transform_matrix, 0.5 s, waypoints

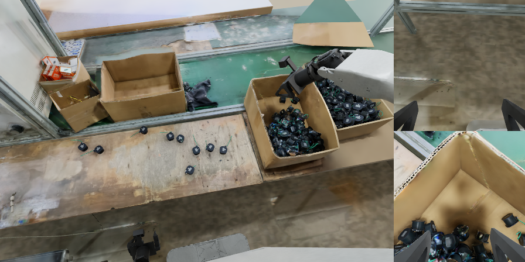R 641 -405 232, 37 30 -88, 61 -79 -2, 61. L 261 288 -215, 69 0 -72, 1 -100 0, 89. Base. Head -12 58. Camera 167 47 837, 50 -10 -86, -21 -98 -1
right matrix: 0.705 0.607 0.366 0.641 0.529 -0.794 0.299 -0.405 0.473 -0.017 -0.881 0.232; gripper: 0.061
left matrix: 0.720 0.007 0.694 0.261 0.006 -1.000 0.004 0.288 0.694 0.001 -0.720 -0.215; gripper: 0.089
base: 0.000 0.000 0.000
head: -0.211 1.017

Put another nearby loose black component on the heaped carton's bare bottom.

right matrix: 0.342 0.927 0.152 0.595 0.840 -0.374 0.392 -0.311 0.421 -0.007 -0.907 0.233; gripper: 0.062
base: 0.000 0.000 -0.001
